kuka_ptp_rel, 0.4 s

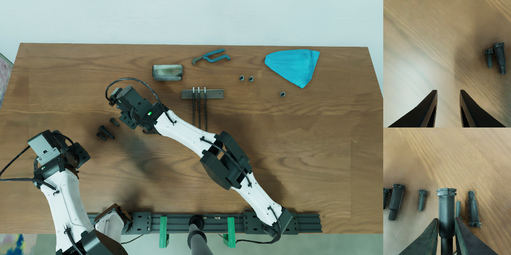R joints 53 142 119 -25 -2 -4, 390 259 87, 39 55 -74, 83 -56 2, 17. L joints 36 65 41 -40 1 -3, 211 409 122, 36 27 -89, 66 -75 3, 25. Camera 33 34 909, 34 -2 -94, 0 -100 2

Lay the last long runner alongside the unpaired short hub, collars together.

R: PTP_REL {A1 1.60, A2 4.80, A3 5.67, A4 -0.31, A5 1.36, A6 2.56}
R: GRIP(0.0)
L: PTP_REL {A1 1.50, A2 -1.29, A3 -0.80, A4 0.16, A5 0.22, A6 1.79}
L: GRIP(24.9)
